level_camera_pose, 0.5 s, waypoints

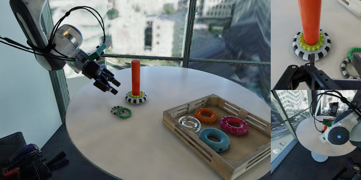R -81 380 716, 77 63 -6, -8 1 -100, 71. Camera 458, 0 48 88, 100 0 0
R480595429577563494492501400071

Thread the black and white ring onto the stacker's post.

R474601415571564471462500408071
